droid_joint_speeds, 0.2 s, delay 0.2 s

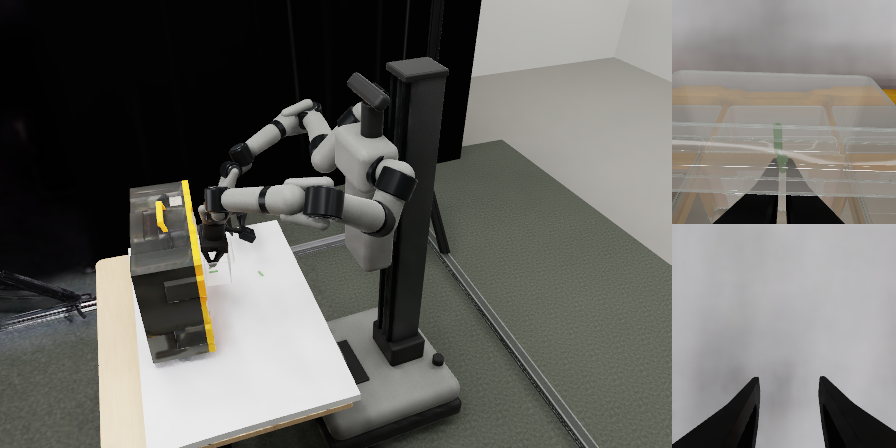R joints 50 97 60 -136 23 13 -74, 373 -245 73, -6 33 -94, 98 18 0, 34. L joints 52 169 87 -97 12 -39 -61, 495 2 160, 15 -2 -99, 12 99 0, 4. Torso joints 430. Base. Camera 665 1278 1137, -32 -76 -56, -92 38 0

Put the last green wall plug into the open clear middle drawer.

[0.00, 0.00, 0.00, 0.00, 0.00, 0.00, 0.00, 0.70, 0.00, 0.00, 0.00, 0.00, -0.01, 0.00, 0.00, 0.69, 0.000, 0.000, 0.000, 0.00]
